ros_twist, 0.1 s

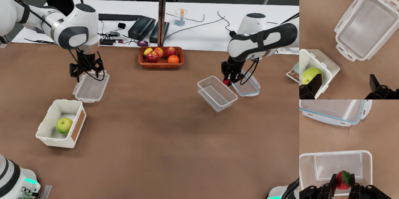R 544 -372 144, -4 1 -100, -84 -54 3, 30. L 459 333 201, -4 20 -98, 57 -80 -19, 88. Camera -186 -20 863, 63 5 -78, 7 -100 0

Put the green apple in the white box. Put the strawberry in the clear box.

right_twist: {linear: {x: -0.008, y: 0.028, z: -0.113}, angular: {x: 0.01, y: 0.03, z: 0.04}}
right_gripper: {position: 0.000}
left_twist: {linear: {x: 0.119, y: -0.078, z: -0.021}, angular: {x: 0.13, y: 0.06, z: -0.60}}
left_gripper: {position: 0.088}
